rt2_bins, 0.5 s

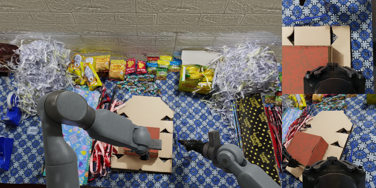R 339 -177 135, 42 52 -75, 29 -85 -43, 0. L 286 -21 82, -2 -14 -99, -99 12 0, 2. Camera 59 -3 1262, 43 1 -90, -2 -100 -2

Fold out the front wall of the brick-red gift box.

0 125 120 140 127 156 108 255 128 127 128 130 128 129 255
